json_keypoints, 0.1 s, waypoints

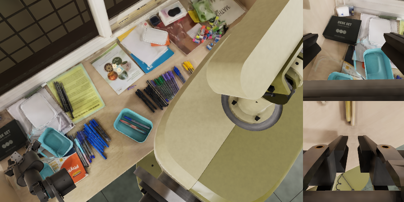R 140 -351 41, 7 -5 -100, -69 -72 -1, 14. L 586 402 253, 72 0 -69, -2 -100 -2, 78. Base. Camera 104 186 1287, 18 -24 -95, -79 -61 0
{"right": {"points": [131.0, -344.5, 160.6, 151.5, -338.8, 41.3, 128.0, -363.2, 40.9]}, "left": {"points": [499.2, 401.6, 335.7, 585.2, 353.0, 251.9, 586.8, 450.5, 253.7]}, "base": [0.0, 0.0, 0.000]}

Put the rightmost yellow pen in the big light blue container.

{"right": {"points": [136.2, -349.0, 153.1, 153.2, -339.0, 33.5, 128.9, -364.1, 33.0]}, "left": {"points": [499.5, 401.8, 336.3, 585.4, 353.1, 252.4, 587.0, 450.7, 254.2]}}
